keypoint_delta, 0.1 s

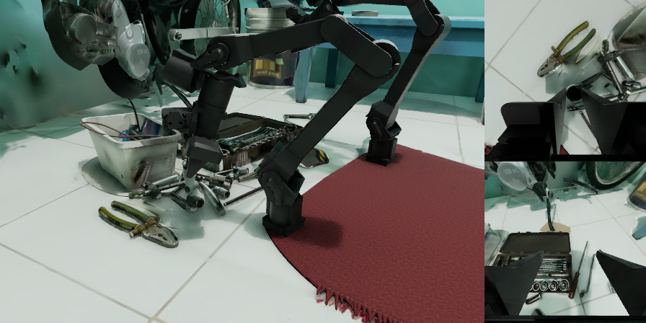R 142 120 1156, -56 66 50, 67 1 74, 86. L -103 294 626, -34 94 -7, -19 0 98, 19. Camera 409, 0 40 92, 100 0 0

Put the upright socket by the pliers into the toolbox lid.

R500500500 L507494501503499481496500520
